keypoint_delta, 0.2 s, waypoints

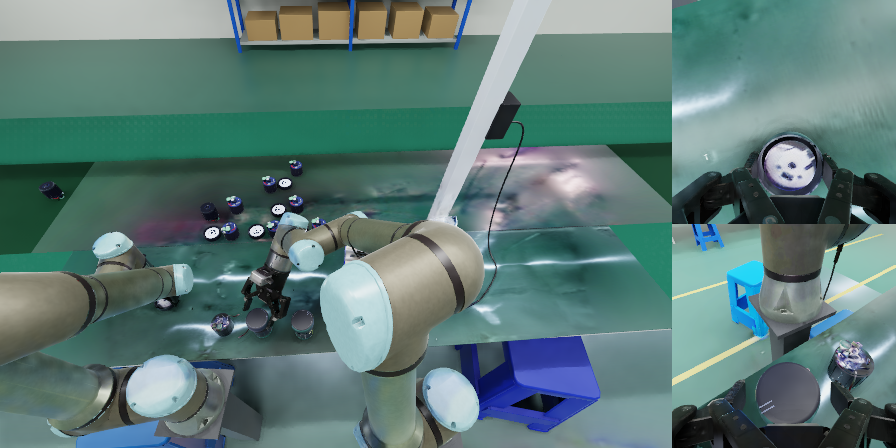R -220 841 332, -38 71 -60, -85 0 53, 87. L -547 913 420, 0 100 0, -98 0 21, 67. Camera 926, 1 77 63, 100 -1 0

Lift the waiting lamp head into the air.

R500489500504500497496500502 L501500500517500495480501503
